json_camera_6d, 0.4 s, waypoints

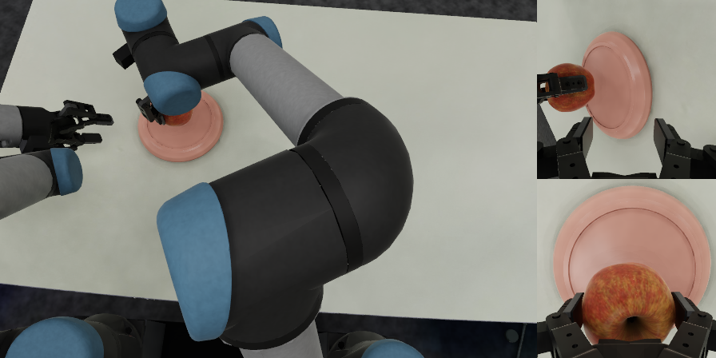R -203 -154 916, -2 37 93, 68 -68 28, 71. L -346 -102 865, 66 -6 75, -61 54 58, 52. Camera 890, 2 -36 -93
{"right": {"position": [-0.203, -0.154, 0.916], "rotation": [-0.731, -0.639, 0.239, 0.682, -0.676, 0.280], "gripper": 0.071}, "left": {"position": [-0.346, -0.102, 0.865], "rotation": [0.444, 0.837, -0.320, -0.608, 0.544, 0.578], "gripper": 0.052}}

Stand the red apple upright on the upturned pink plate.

{"right": {"position": [-0.205, -0.155, 0.929], "rotation": [-0.729, -0.643, 0.235, 0.685, -0.674, 0.278], "gripper": 0.031}, "left": {"position": [-0.346, -0.102, 0.865], "rotation": [0.445, 0.837, -0.318, -0.609, 0.543, 0.578], "gripper": 0.052}}
